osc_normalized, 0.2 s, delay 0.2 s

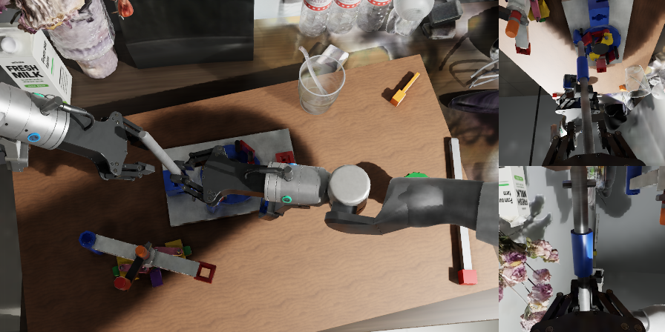R 440 66 262, 38 91 -15, -92 39 0, 14. L 448 103 333, -14 -62 -77, 98 -17 -4, 30. Camera 169 19 1042, 31 -7 -95, -23 -97 0

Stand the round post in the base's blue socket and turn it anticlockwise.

[0.000, 0.001, 0.002, 0.000, 0.000, 0.000, 1.00, -0.002, 0.006, -0.004, 0.004, 0.004, 0.000, 0.18]
